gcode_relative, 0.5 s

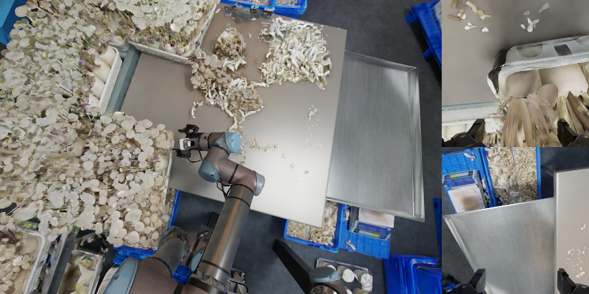R 370 -358 428, 49 -1 -87, 0 100 -1, 87. L 418 634 205, -18 82 -55, -98 -14 11, 88. Camera 334 371 1026, 16 8 -98, 38 -92 -1

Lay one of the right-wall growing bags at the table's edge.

T2 G91 G1 X-2.3 Y13.6 Z-10.6 A3.9 B-2.0 C2.1 S87.6
